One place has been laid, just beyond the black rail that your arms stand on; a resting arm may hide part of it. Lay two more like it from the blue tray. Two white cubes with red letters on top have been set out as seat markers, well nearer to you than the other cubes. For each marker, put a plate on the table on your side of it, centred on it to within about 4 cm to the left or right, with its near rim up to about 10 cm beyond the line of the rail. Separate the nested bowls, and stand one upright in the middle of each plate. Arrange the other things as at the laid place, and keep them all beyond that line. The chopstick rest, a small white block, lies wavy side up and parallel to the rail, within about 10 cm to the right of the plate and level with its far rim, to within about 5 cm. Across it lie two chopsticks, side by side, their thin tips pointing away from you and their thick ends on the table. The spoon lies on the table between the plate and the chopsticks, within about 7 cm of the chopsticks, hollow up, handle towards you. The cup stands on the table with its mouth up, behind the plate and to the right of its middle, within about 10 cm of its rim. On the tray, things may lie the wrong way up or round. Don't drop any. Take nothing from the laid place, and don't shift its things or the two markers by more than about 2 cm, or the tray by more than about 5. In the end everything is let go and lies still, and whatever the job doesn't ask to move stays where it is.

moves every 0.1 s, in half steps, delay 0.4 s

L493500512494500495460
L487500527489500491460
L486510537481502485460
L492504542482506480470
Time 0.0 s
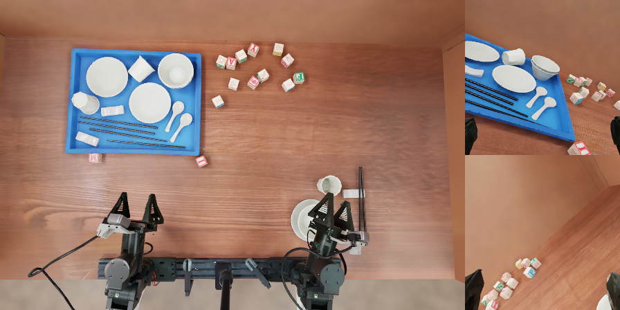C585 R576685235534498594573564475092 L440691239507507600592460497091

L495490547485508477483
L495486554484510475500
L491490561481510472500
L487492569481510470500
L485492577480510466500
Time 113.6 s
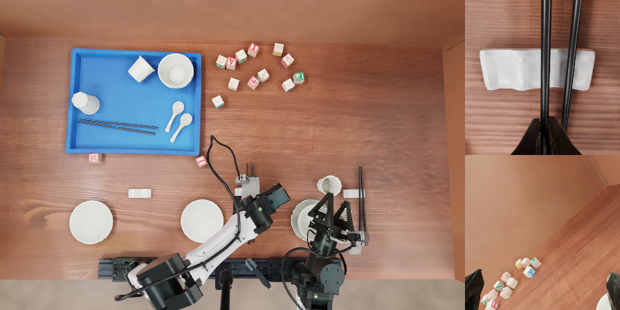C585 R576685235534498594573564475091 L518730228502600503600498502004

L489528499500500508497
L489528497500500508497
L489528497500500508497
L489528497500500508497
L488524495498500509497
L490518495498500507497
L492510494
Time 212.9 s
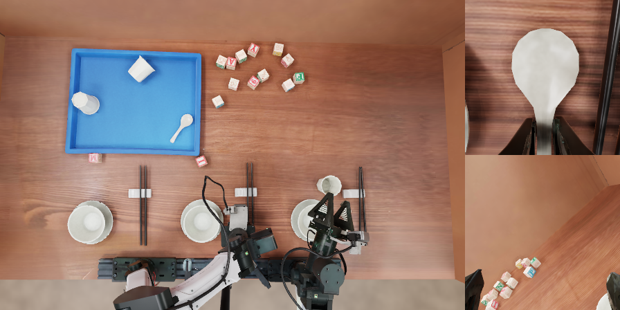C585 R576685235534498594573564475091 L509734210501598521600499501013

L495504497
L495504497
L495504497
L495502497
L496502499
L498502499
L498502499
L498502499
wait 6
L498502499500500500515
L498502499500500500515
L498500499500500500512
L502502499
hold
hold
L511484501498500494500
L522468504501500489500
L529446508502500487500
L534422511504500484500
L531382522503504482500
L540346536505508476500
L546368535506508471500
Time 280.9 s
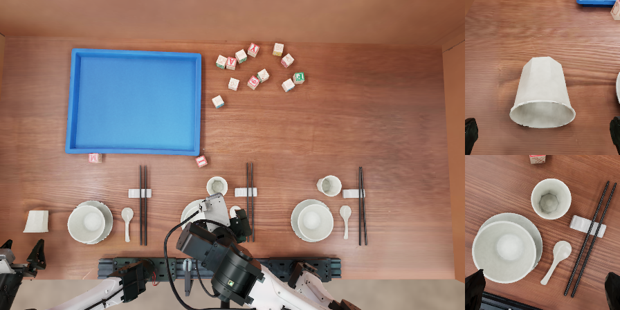C585 R496686223491595531595500530089 L349717202501553585600498500090

L526546545502502485500
L529540529503500480500
L530542525502498479500
L528546523503498480500
L531548526502498479500
L532548524502498479500
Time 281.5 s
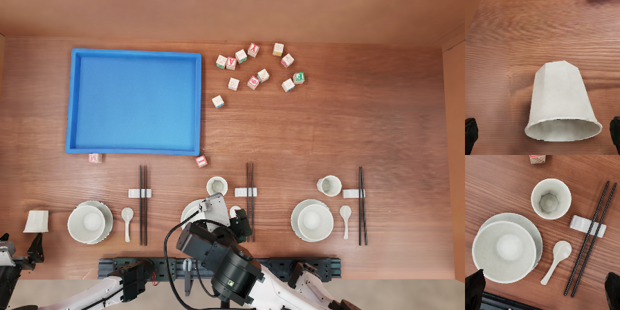C585 R496686223491595531595500530089 L346720207498554584600507498090

L531550520502498479500
L531550520503498476500
L530552518501498477500
L533556520501498477500
L536554515501500477500
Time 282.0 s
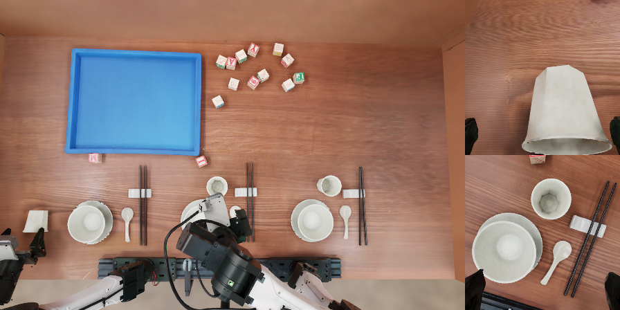C585 R496686223491595531595500530089 L345722210496554584600508499090

L537548512501500475500
L536544508501500477500
L534542509502500479500
L534542509502500479500
L534542509502500479500
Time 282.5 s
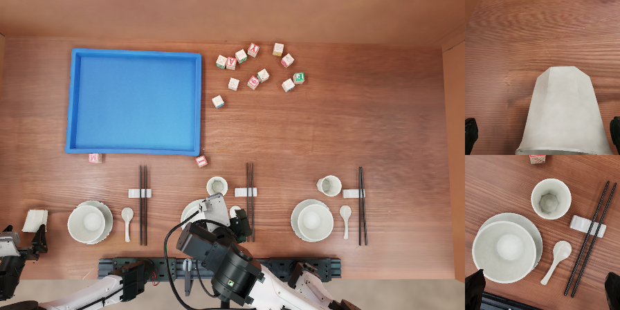C585 R496686223491595531595500530089 L345724212496553585600508500090

L527532507501500483500
L516516504500500492500
L505504503
hold
hold
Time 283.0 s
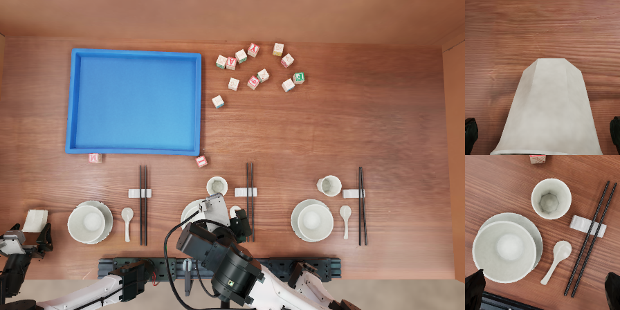C585 R495686223491595531595500530089 L348729213499553585600501500090

hold
hold
L499500498500500500460
L500500500500500500460
L500500500500500500460
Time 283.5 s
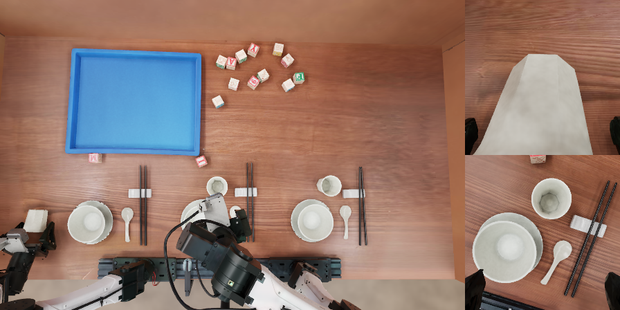C585 R495686223491595530595500530089 L349730213501553585600498500090

L500500500500500500460
L501500498500500500460
L500500500500500500460
L489476499500500506490
L480452497499500511490
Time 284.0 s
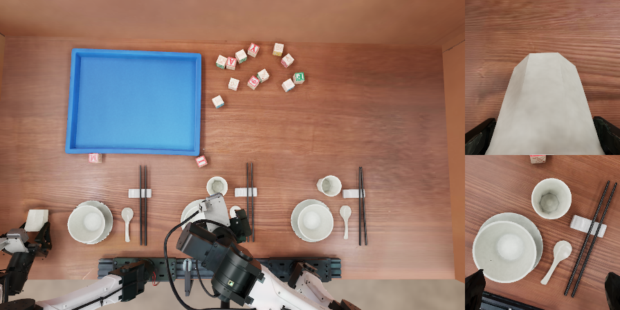C585 R495686223491595530595500530089 L349730213501553585600499500063

L489438499500500506490
L494422500499500504490
L483428499499500511490
L473442500501500516490
L475456499500500515490
L477462499500500515490
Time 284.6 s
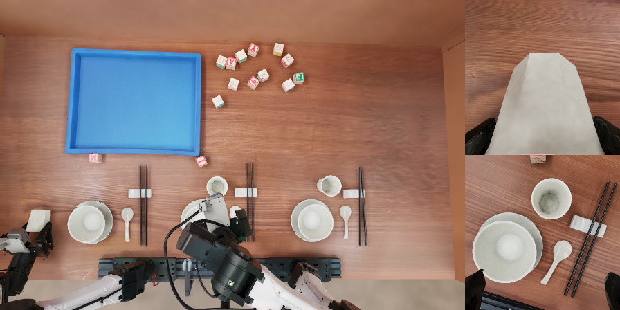C585 R495686223491595530595500530089 L352728213504553585600493500063

L475462499500500515490
L475462499500500515490
L479466500500500513490
L487476500500500508490
L496490499
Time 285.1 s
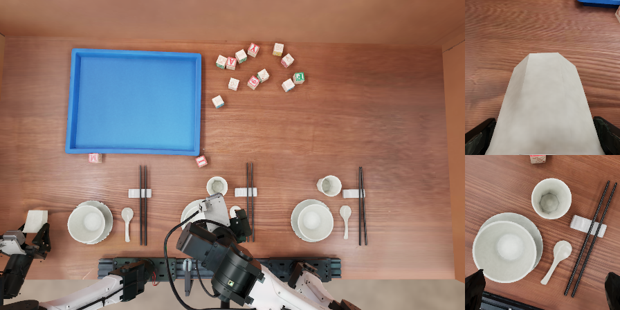C585 R495686223491595530595500530089 L352725213504553585600493500063

hold
hold
hold
L518490518484504503490
L535478534470510503490
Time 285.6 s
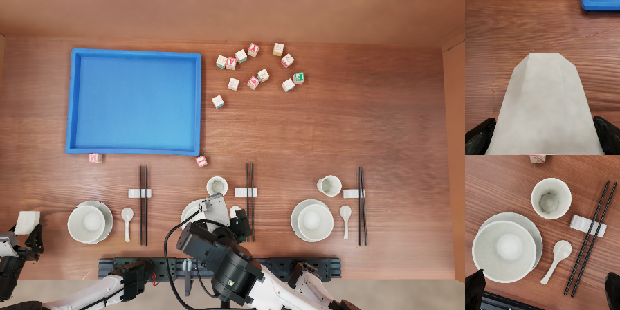C585 R496686223491595530595500530089 L349720213501553585600499500063

L547478553458512506490
L552494556451510504490
L549514552448506501490
L537520549445504504490
L533522549443502506490
L529518548443502511490
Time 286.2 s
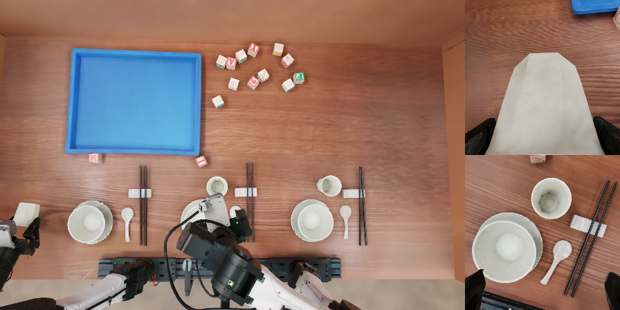C585 R496686223491595530595500530089 L352713221503563578599506492063

L522518546443500513490
L519522544444500514490
L526518532444500516490
L534518523445500518490
L547528497442500517490
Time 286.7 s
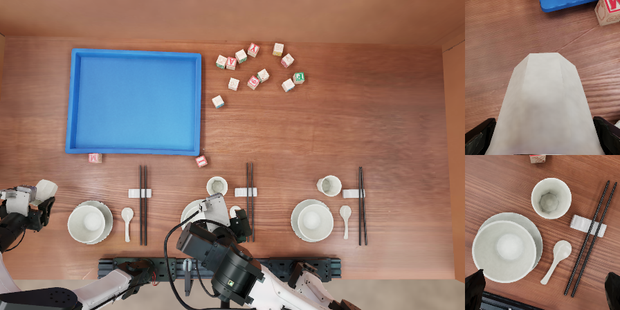C585 R496686223491595530595500530089 L363713237507584554597506478063

L554532478442500517490
L527528471456498515490
L529524471457498517490
L539524470453502518490
L556524477447506520490
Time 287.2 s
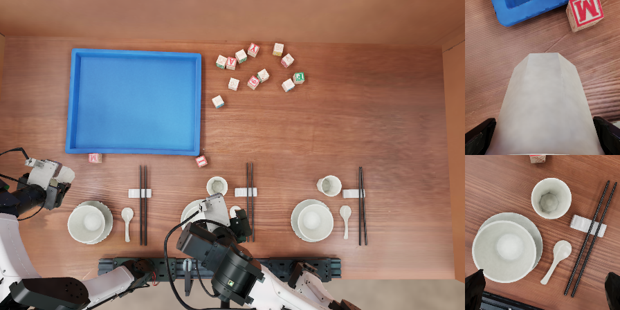C585 R496686223491595530595500530089 L376712245503597525594506467063

L556524484449508523490
L549528482447506526490
L547534482447504526490
L520530484461500522490
L511536486465500523490
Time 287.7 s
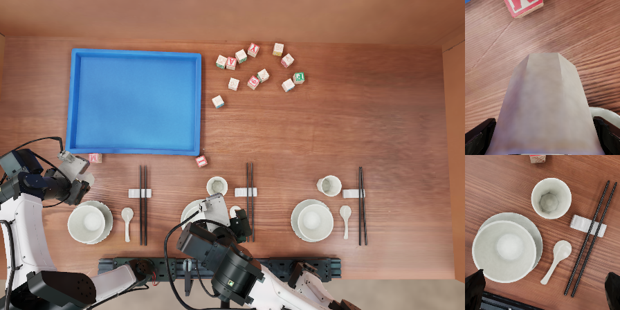C585 R496686223491595530595500530089 L390714243498600499591501459063

L507538488465502523490
L513542488464506521490
L504544484472504517490
L491538482480500516490
L484536480483500513490
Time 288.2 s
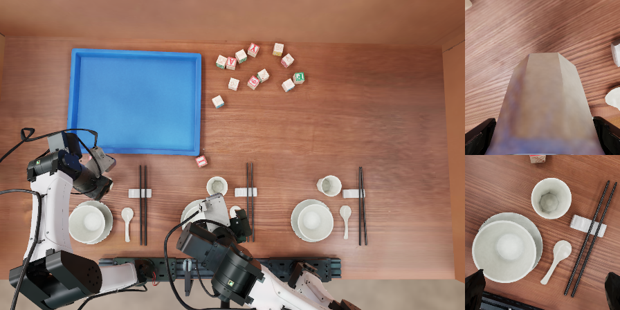C585 R496686223491595530595500530089 L402717242490596475588497453063

L486538479483500511490
L489540476482502509490
L488538481484502511490
L487534485489502512490
L486532489491502511490
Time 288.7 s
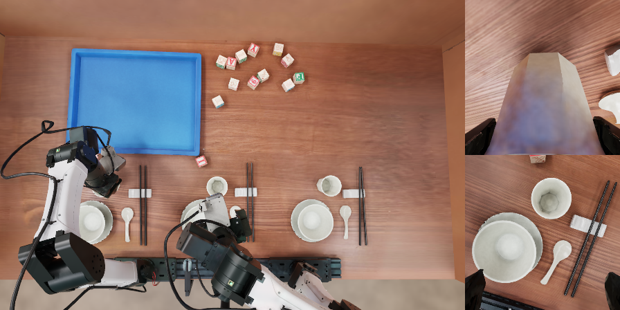C585 R496686223491595530595500530089 L405721241486593466588496452063

L489532483488502510490
L489530478486502508490
L491528476486502508490
L491528476484502509490
L490528474484502509490
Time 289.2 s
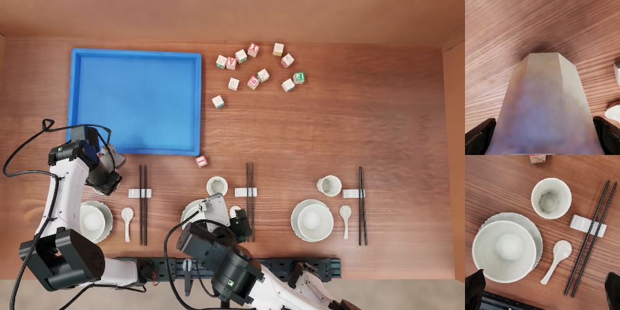C585 R496686223491595530595500530089 L404723243484594468588499452063

L490528474484502509490
L491524478487502506490
L494512487493502504490
L494512487492500502490
L494512487492500502490
L495512489494500502490
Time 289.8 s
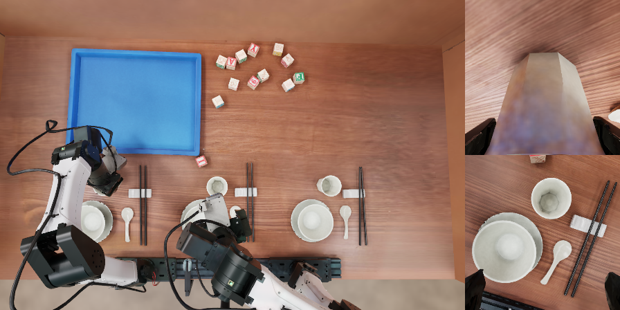C585 R496686223491595530595500530089 L403725242482592466588499452063

L497512490
L497512488494500500490
L497510488494500500490
L497510488
L497510490
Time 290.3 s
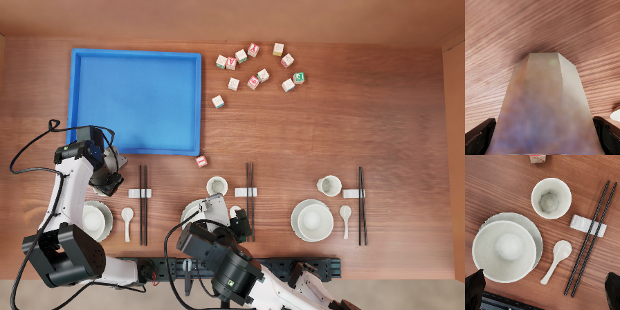C585 R496686223491595530595500530089 L403725242480592465587500451063

L497510490
L497510490
L497512490
L497512490
L498506494496498499528
L499502498495498497528
L496494507500498500522
L494474521511498501500
L495444533517498501500
L499420538520498503500
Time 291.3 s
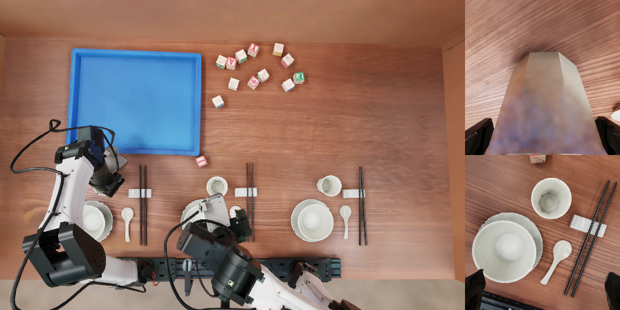C585 R496686223491595530595500530089 L403726241479591464587500450079

L500392544525494501500
L500374542530488502500
L504386520541478498500
L510408497548470494500
L515420479551466489500
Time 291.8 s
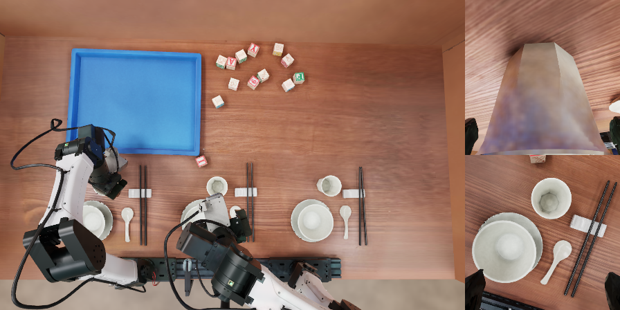C585 R496686223491595530595500530089 L403723240480589459587497451090

L515430473550464487500
L517436474550464487500
L518436476550464487500
L517438474550466487500
L518438476552466487500
